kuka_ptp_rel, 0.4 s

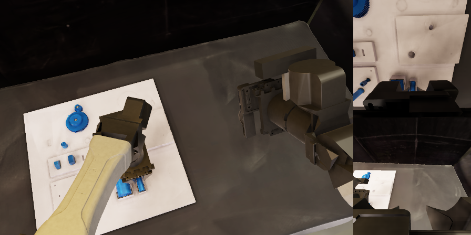R joints 0 72 71 -41 0 0, 339 -252 223, 75 0 -66, -1 -100 0, 74. L joints -32 126 103 -62 -4 -30, 342 24 33, 11 1 -99, -3 -100 -1, 20. Camera 139 -5 766, 41 -14 -90, -33 -94 0

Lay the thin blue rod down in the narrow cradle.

L: PTP_REL {A1 -0.03, A2 -0.67, A3 2.72, A4 -3.47, A5 -0.01, A6 -0.03}
L: GRIP(21.7)
